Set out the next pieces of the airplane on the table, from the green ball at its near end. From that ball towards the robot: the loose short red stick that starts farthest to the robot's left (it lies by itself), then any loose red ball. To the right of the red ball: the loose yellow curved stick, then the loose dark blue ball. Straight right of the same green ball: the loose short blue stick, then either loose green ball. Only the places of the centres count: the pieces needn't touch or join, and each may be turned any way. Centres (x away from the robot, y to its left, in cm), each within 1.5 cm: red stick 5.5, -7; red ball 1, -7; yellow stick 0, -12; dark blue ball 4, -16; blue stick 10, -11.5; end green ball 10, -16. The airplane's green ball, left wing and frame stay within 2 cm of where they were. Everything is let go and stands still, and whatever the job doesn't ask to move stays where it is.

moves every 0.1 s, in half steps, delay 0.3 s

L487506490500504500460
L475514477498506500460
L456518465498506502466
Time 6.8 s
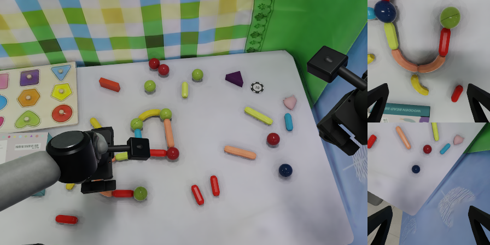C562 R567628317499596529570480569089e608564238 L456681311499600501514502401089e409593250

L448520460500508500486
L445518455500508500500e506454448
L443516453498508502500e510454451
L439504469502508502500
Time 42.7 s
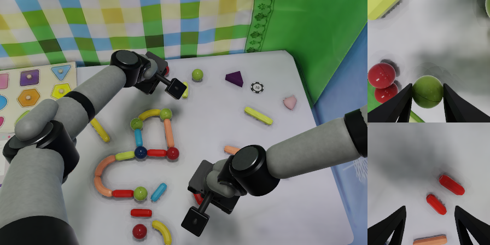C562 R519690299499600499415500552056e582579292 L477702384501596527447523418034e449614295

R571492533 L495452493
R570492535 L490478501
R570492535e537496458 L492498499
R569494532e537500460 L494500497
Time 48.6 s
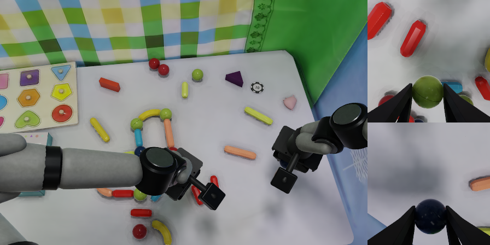C562 R563693321499600502415498552034e600577274 L498697306500600499441499419034e429599280

R502498496 L508522501
L507518505
L507514507
L507512505
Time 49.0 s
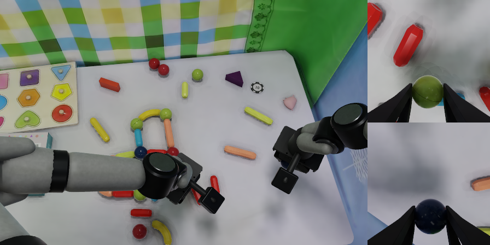C562 R564693321499600501415499552034e600576274 L498703305500600498441499419034e430603281

L508508503
L501504506
L497502508
L497502510
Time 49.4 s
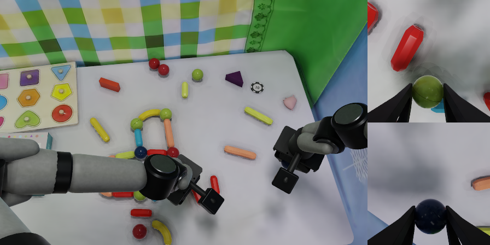C562 R564693321499600501415499552034e600576274 L498705306500600499441499419034e430605281

L497500510
L501500508
L503498508
L505498509
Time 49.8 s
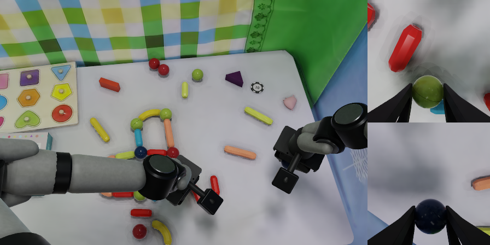C562 R564693321499600501415499552034e600576274 L497706306500600498441499419034e430605281

L505498509
L502500504
hold
hold
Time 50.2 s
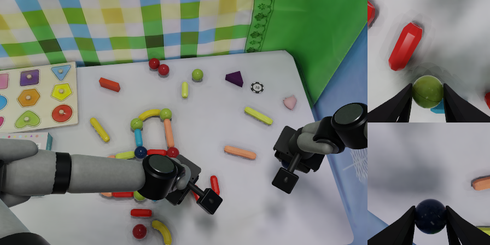C562 R564693321499600501415499552034e600576274 L497706306500600499441499419034e430605281

hold
L500500502500500500524
L500500500500500500524
L500500500500500500515
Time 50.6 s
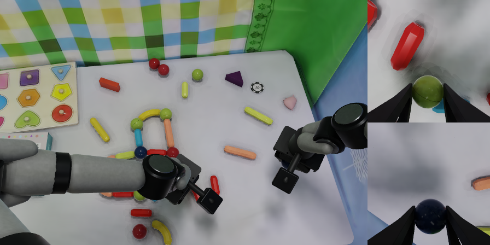C562 R564693321499600501415499552034e600576274 L497706306501600500441500420034e430605281

hold
L500494500
L500490500
R483500492 L500482498
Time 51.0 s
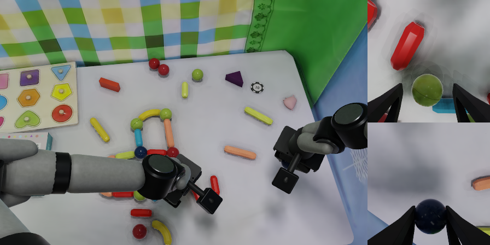C562 R564693321499600501415499552034e600576274 L497706306500600500441500420057e430605281

R465500486 L502472498
R442500477500498500500 L496462500500504500533
R434500476500496500500 L488458499500504502533
R427498473 L474452497498514502520
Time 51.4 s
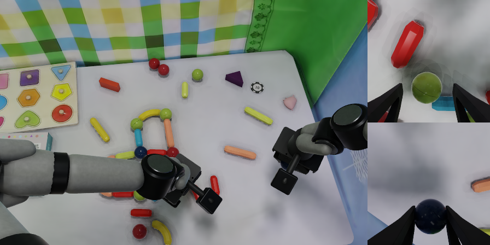C562 R564693320500600501415499553034e600576274 L497705306501600500441500420057e430604281

R429498473500496500500 L464448494498526502500
R429500471 L450446498500528502500
R429502469500494500500 L444448497500528502500
R429502469 L442452497500528502500
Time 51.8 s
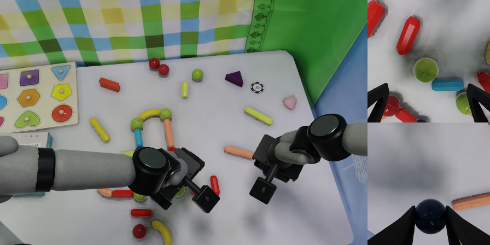C562 R550693314500600501415499552034e598577277 L495696306501600500434501425089e427596277

R427502467e484524532 L444454497500528502500
R425502467498496502500e480528536 L444454495500528504500
R425502469 L442454499502528504500
R425502469500496502500 L439456501502528502500
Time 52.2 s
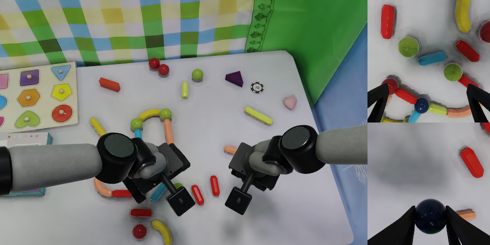C562 R537692309501600501414500550034e594578282 L485686306502600500419502442089e422583267

R423500467498494502500 L437458501502528502500
R423500467498494502500 L441456503502526502500
R423500469 L445454506502528500500
R422502465 L443456505504528500500
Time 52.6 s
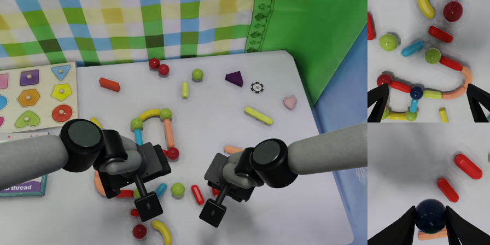C562 R524693303501600501413500549034e589583289 L475678303501600498408500461089e419575257

R424502465498496504500 L441458503504528500500
R424508465498494504500 L443458501502524500500
R425514467 L443458503502520500500
R441534473 L468474502502510500500
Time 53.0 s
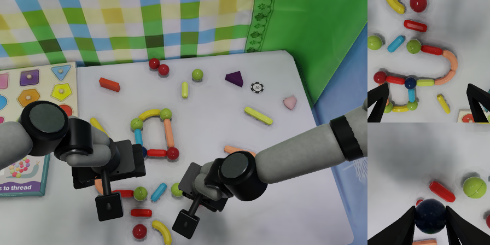C562 R511693298501600501412500548034e580589297 L463670303500600499402500483089e419571248

R458544481500498502500e449544520 L490490503
R471536489e464532514
R481530492
R489530495 L502498502
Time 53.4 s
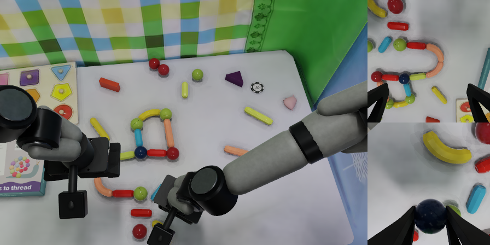C562 R499697293500600500411500545034e570597303 L454664303500600499400500494089e418569243

R496530498
R492522497
R490518499
R490516497
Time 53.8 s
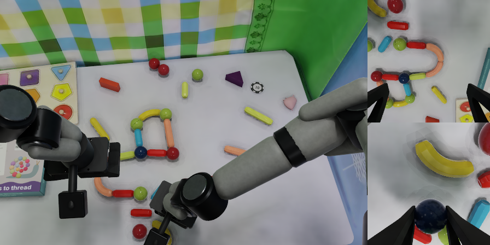C562 R497703292501600500411501545034e566602304 L454663303500600499400500494089e418568243

R492514499
R492510499
R496506502
R498502504
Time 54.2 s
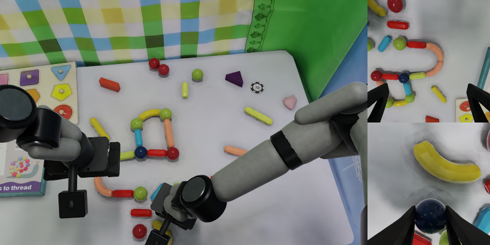C562 R497707292501600500411501546034e565605305 L454663303500600500400500494089e418568243

R499502506
R497500506
R497500506
R496500504
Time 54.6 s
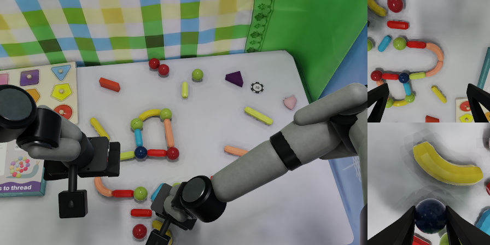C562 R497708292501600499411501545034e565605305 L454663303500600500400500494089e418568243

R494500503
R494500503
R496500504
R496500502
hold
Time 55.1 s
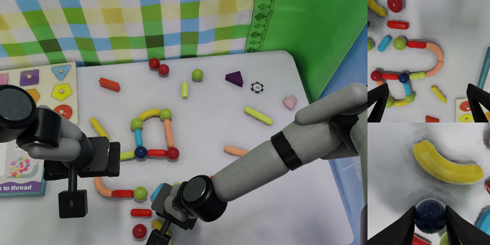C562 R497708292500600500411501545034e566605305 L454663303500600500400500494089e418568243

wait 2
R500500500500500500525
R500500500500500500525
R500500500500500500516
hold
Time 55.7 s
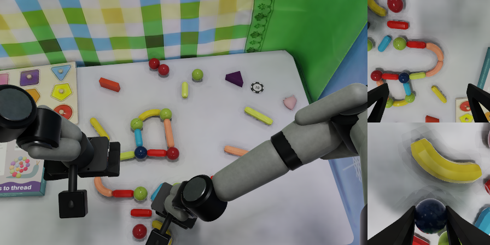C562 R497708292500600500411500545038e566605305 L454663303500600500400500494089e418568243

R500496500
R500490500
R500480500
R502474498
